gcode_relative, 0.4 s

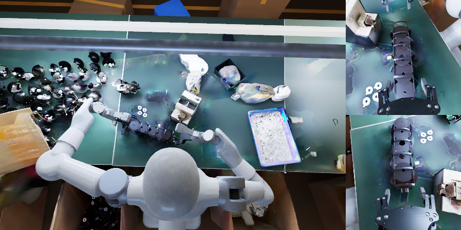R 282 -18 135, 16 70 -70, 97 -24 -1, 69. L 343 246 141, -16 -68 -71, -97 25 -2, 70. Camera 62 5 1277, 29 1 -96, 3 -100 0

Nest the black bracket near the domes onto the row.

T1 G91 G1 X-1.9 Y-7.3 Z23.4 A0.0 B0.0 C0.0 S70.6
T2 G91 G1 X1.6 Y7.1 Z23.9 A0.0 B-0.2 C0.1 S70.6
